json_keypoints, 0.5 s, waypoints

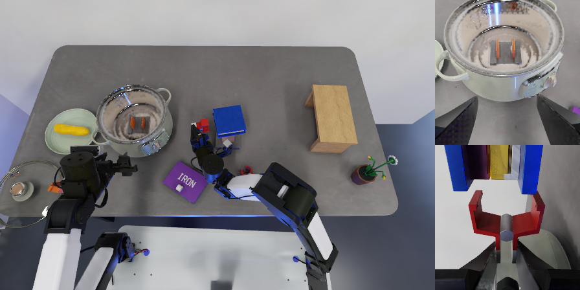R 387 104 120, 91 41 -2, -2 -1 -100, 16. L 247 309 204, 76 3 -64, 4 -100 0, 56. Camera -2 10 855, 41 1 -91, 4 -100 0
{"right": {"points": [277.7, 55.0, 122.2, 387.5, 104.3, 137.8, 386.8, 103.9, 101.4]}, "left": {"points": [155.7, 305.0, 281.0, 249.0, 270.9, 203.6, 245.8, 347.0, 203.7]}}

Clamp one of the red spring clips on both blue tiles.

{"right": {"points": [277.2, 53.4, 125.7, 386.3, 103.8, 135.0, 386.2, 103.6, 115.0]}, "left": {"points": [155.8, 305.0, 280.9, 249.0, 270.3, 203.5, 245.8, 347.5, 203.5]}}
